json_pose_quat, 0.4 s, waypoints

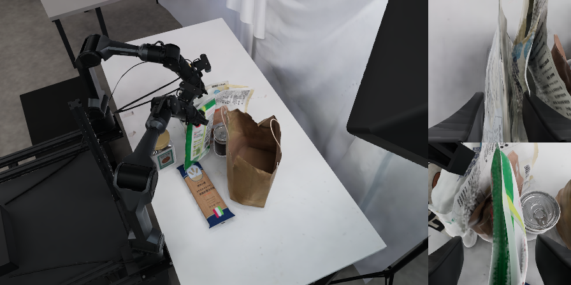R 299 24 259, 52 32 -79, 52 -86 0, 56. L 383 154 224, 47 -4 -88, -13 -99 -2, 30. Camera 23 -745 1217, 24 53 -81, 91 -41 0
{"right": {"position": [0.299, 0.024, 0.259], "rotation": [0.089, -0.911, -0.254, -0.313], "gripper": 0.056}, "left": {"position": [0.383, 0.154, 0.224], "rotation": [0.004, 0.967, -0.064, 0.245], "gripper": 0.030}}

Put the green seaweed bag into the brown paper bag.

{"right": {"position": [0.301, 0.023, 0.256], "rotation": [0.094, -0.912, -0.249, -0.313], "gripper": 0.055}, "left": {"position": [0.384, 0.155, 0.221], "rotation": [0.009, 0.967, -0.064, 0.247]}}
